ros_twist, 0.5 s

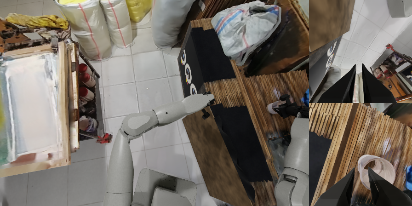R 811 -564 700, 42 17 -89, 64 -76 16, 35. L 678 -15 683, -1 23 -97, -77 62 15, 15. Base. Camera 317 123 1716, 30 11 -95, 26 -97 -3

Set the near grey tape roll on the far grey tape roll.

right_twist: {linear: {x: 0.000, y: 0.012, z: 0.048}, angular: {x: 0.02, y: 0.01, z: 0.01}}
right_gripper: {position: 0.036}
left_twist: {linear: {x: 0.000, y: 0.000, z: 0.000}, angular: {x: 0.00, y: 0.00, z: 0.00}}
left_gripper: {position: 0.014}
cmd_vel: {linear: {x: 0.000, y: 0.000}, angular: {z: 0.000}}
